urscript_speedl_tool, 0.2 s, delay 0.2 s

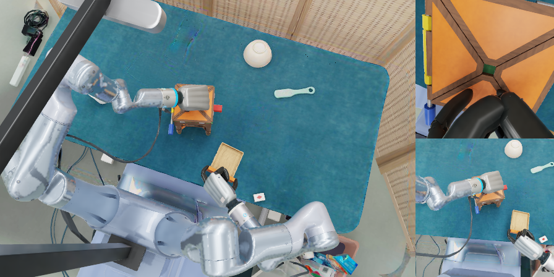R 50 1102 219, 9 86 50, -90 -14 41, 94, tips -29 69 140, -40 148 148, -39 76 93, -50 75 74, -64 75 60. L -46 1053 434, -10 99 -11, 98 11 15, 27, tips 11 94 121, 34 114 148, 30 72 85, 43 78 70, 57 75 56. Camera 1224, 0 95 30, 100 0 0

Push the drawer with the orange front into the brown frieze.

speedl(in_tool([0.006, 0.126, 0.004, -0.12, 0.08, -0.43]), a=5) # right
rq_move(134) # right
set_thumb([0.000, 0.000, 0.000]) # right
set_index([0.000, 0.000, 0.000]) # right
set_middle([0.000, 0.000, 0.000]) # right
set_ring([0.000, 0.000, 0.000]) # right
set_little([0.000, 0.000, 0.000]) # right
speedl(in_tool([0.000, -0.002, 0.000, 0.00, 0.00, 0.00]), a=5) # left
rq_move(177) # left
set_thumb([0.000, 0.000, 0.000]) # left
set_index([0.000, 0.000, 0.000]) # left
set_middle([0.000, 0.000, 0.000]) # left
set_ring([0.000, 0.000, 0.000]) # left
set_little([0.000, 0.000, 0.000]) # left
